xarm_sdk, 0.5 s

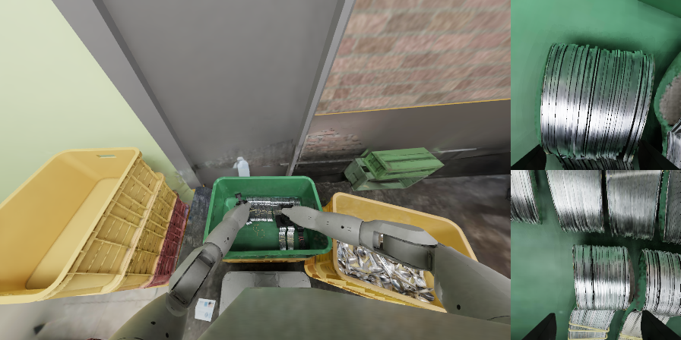R 433 -114 340, 1 0 -100, 11 -99 0, 54. L 556 159 285, 31 13 -94, 39 -92 0, 59. Base. Camera 160 62 1285, 60 0 -80, 0 -100 0
right.set_servo_cartesian([432.6, -113.6, 340.2, -179.9, -0.4, 6.5])
right.set_gripper_position(505)
left.set_servo_cartesian([555.9, 159.0, 284.8, 180.0, -19.8, 23.1])
left.set_gripper_position(555)
base.move(0.0, 0.0, 0.0)

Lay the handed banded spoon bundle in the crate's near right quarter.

right.set_servo_cartesian([433.6, -115.4, 340.5, -179.9, -0.4, 6.2])
right.set_gripper_position(514)
left.set_servo_cartesian([553.4, 158.6, 282.9, 180.1, -20.0, 23.0])
left.set_gripper_position(565)
